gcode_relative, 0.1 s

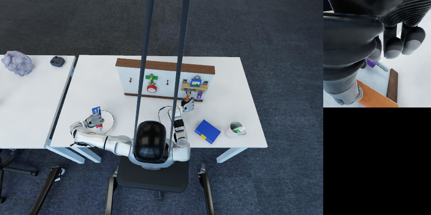R 416 -191 101, 98 6 -18, 10 -98 19, 34, tips -39 71 131, -38 118 130, -32 75 77, -47 78 73, -57 81 60. L 209 378 78, 38 16 -91, 47 -88 4, 35, tips 12 73 133, 10 122 131, 14 81 76, 29 84 75, 42 84 66. Camera -196 -47 1057, 48 3 -88, 9 -100 2

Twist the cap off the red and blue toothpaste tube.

T1 G91 G1 X-9.2 Y-3.1 Z-1.0 A-0.1 B-1.0 C1.7 S38.1
T2 G91 G1 X7.3 Y-4.2 Z14.3 A0.0 B1.1 C1.6 S0.0
